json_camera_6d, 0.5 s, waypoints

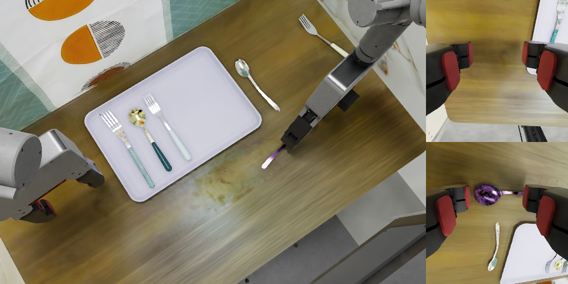R 230 -43 1042, -17 40 90, -69 60 -40, 106. L -310 114 924, 0 24 97, 83 -54 14, 106. Camera 1032, 0 -25 -97
{"right": {"position": [0.230, -0.043, 1.042], "rotation": [0.702, 0.691, -0.175, -0.692, 0.602, -0.400], "gripper": 0.106}, "left": {"position": [-0.310, 0.114, 0.924], "rotation": [-0.560, -0.804, 0.199, 0.829, -0.542, 0.140], "gripper": 0.106}}

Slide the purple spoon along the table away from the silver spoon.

{"right": {"position": [0.211, -0.023, 1.038], "rotation": [0.700, 0.693, -0.173, -0.693, 0.600, -0.399], "gripper": 0.106}, "left": {"position": [-0.310, 0.114, 0.924], "rotation": [-0.560, -0.804, 0.200, 0.828, -0.542, 0.140], "gripper": 0.106}}
